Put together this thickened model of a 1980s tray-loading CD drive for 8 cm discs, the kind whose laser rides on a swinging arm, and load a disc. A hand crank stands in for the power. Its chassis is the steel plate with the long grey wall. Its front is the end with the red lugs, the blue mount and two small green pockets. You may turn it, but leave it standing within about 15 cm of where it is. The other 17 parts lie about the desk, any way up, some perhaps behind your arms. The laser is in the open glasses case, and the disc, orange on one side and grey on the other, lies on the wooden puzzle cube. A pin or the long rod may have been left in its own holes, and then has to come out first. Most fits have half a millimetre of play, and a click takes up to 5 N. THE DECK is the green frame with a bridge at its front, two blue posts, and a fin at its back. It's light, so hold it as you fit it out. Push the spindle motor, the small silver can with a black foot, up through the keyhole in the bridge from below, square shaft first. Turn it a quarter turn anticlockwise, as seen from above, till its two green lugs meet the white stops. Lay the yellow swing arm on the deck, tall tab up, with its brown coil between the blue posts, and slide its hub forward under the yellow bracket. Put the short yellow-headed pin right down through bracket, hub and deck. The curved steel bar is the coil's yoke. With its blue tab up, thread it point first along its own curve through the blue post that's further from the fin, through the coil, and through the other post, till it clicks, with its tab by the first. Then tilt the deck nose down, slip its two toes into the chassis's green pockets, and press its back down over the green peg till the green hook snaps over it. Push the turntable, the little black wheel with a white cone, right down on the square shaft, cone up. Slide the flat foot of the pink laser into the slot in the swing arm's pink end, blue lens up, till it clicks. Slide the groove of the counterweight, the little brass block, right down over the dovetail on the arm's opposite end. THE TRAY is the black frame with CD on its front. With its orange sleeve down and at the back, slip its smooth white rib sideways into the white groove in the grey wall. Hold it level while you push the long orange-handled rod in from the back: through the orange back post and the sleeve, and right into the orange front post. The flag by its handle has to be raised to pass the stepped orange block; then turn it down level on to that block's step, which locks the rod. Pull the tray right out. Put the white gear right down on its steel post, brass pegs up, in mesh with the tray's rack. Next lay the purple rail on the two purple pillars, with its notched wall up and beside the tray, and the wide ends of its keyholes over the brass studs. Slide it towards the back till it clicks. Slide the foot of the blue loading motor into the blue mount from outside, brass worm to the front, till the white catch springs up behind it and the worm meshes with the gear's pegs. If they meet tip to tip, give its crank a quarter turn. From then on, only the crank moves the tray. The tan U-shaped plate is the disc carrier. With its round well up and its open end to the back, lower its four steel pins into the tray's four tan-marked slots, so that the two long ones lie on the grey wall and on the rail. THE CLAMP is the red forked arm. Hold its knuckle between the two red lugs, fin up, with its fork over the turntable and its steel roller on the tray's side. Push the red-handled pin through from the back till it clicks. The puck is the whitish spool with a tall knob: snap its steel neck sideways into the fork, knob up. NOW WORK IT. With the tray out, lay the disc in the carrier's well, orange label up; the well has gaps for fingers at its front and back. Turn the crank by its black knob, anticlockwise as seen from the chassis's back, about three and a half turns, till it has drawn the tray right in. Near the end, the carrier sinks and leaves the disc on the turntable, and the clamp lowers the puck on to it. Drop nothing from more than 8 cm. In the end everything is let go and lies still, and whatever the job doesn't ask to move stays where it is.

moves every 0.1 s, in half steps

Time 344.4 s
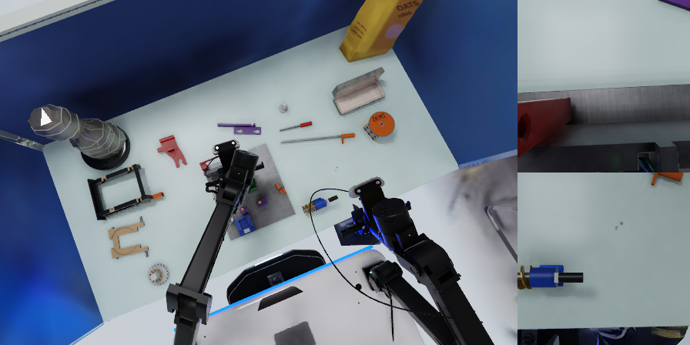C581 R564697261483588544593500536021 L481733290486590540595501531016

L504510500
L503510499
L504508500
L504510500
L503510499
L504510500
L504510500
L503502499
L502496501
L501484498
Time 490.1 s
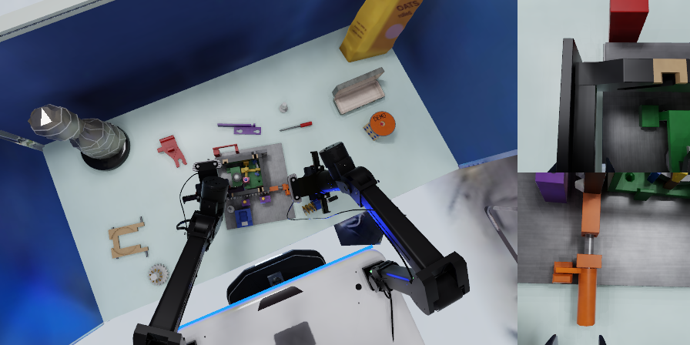C581 R533728277453588501483490598023 L467729281492583556599499516022

L476500495
L458498492
L445492493
L438492493
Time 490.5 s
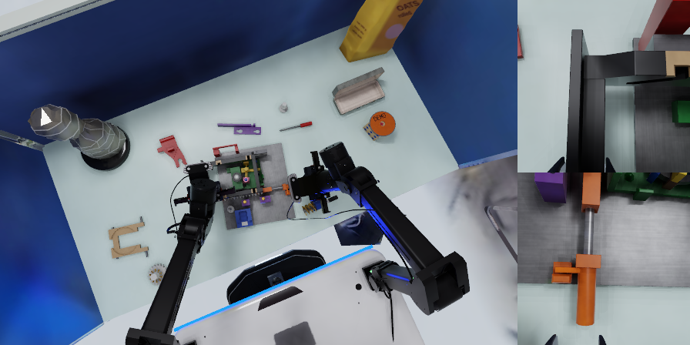C581 R533728277453588501483490598023 L460730279492583554599499517022

L442494495
L465494497
L469496497
L467496496
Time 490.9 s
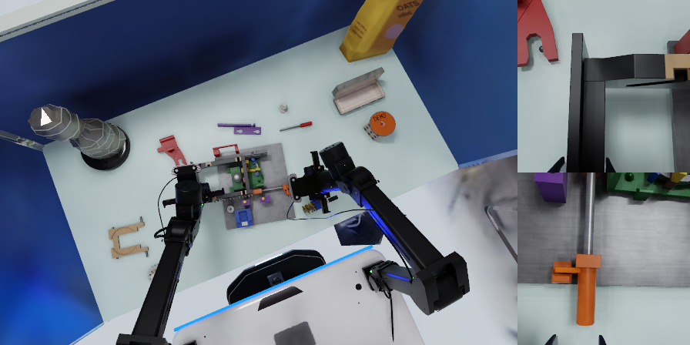C581 R533728277453588501483490598023 L454730278492583555599499516022

L464496494
L466496493
L474496496
L478496496
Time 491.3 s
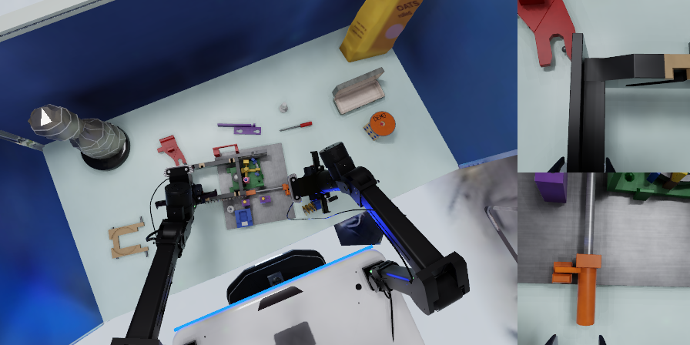C581 R533728277453588501483490598023 L449730277492583555599498516022

L478498496
L474498496
L475496497
L474498496
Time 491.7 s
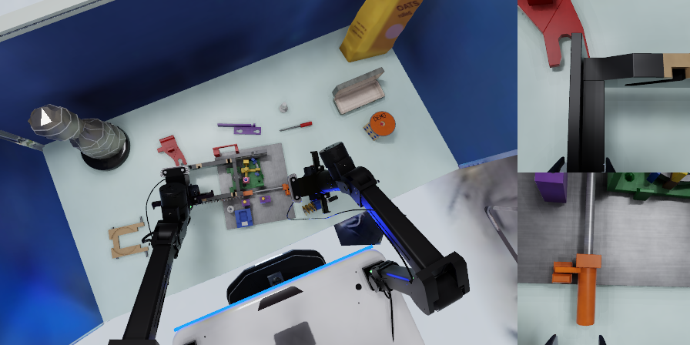C581 R533728277453588501483490598023 L446730277494583555599498515022

L480498496
L484496498
L486498497
L486498497
L486498497
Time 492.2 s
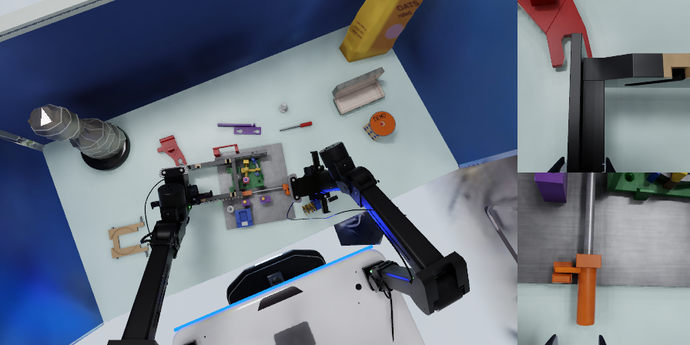C581 R533728277453588501483490598023 L446730277494583556599497515022

L486498497
L488498498
L492498499
L496498500
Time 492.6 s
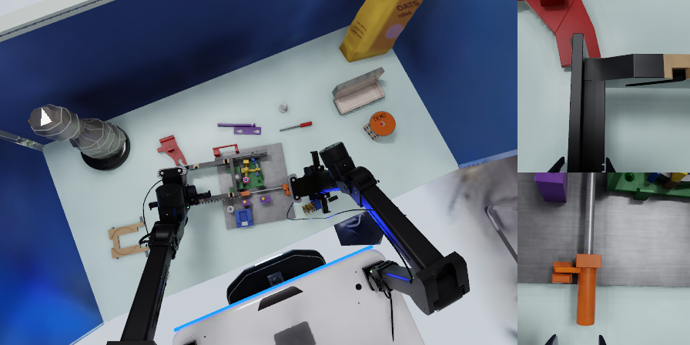C581 R533728277453588501483490598023 L444730276493583556599498516022

hold
L492498499
L486500497
L486500499
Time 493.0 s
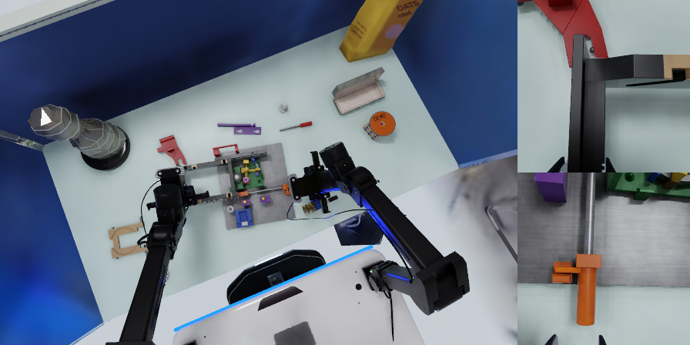C581 R533728277453588501483490598023 L443729276492583555599499516022

L487500499
L487500499
L486500499
L484500498
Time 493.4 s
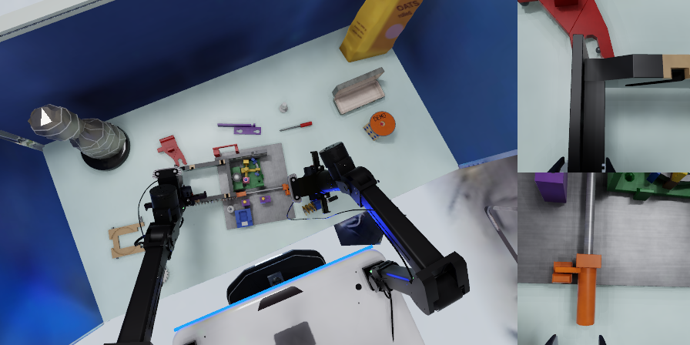C581 R533728277453588501483490598023 L442729276493583555599498515022

L480500496499498502500
L482502497
L482502497
L478502496
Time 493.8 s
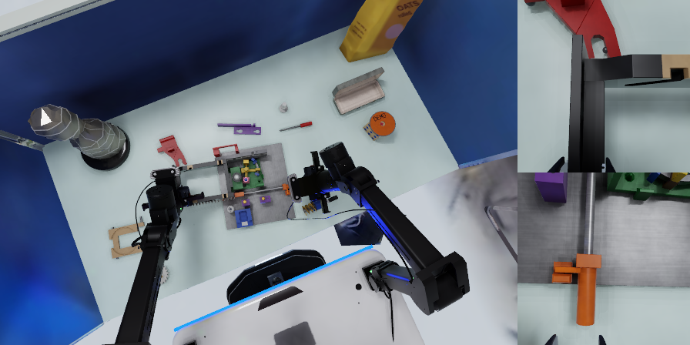C581 R533728277453588501483490598023 L440729276493583555599498515022

L477502498
L480502496
L482500497500496504500
L479500498500496506500
